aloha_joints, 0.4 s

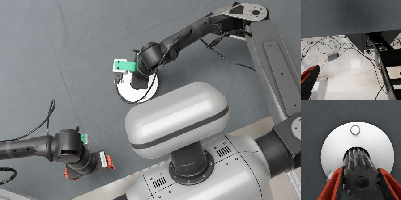R joints 20 162 -64 -31 -82 40, 360 -1 75, 12 22 -97, 86 -51 -1, 42. L joints -28 129 -19 -1 87 -102, 129 229 166, -29 -4 -96, -11 -99 7, 97. Camera 67 83 1316, 16 -7 -98, -40 -92 0
[-0.494, 2.253, -0.329, -0.021, 1.519, -1.775, 1.00, 0.342, 2.826, -1.123, -0.538, -1.429, 0.706, 0.43]

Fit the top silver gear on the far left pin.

[-0.494, 2.253, -0.329, -0.021, 1.519, -1.775, 1.00, 0.353, 2.824, -1.114, -0.540, -1.428, 0.713, 0.28]
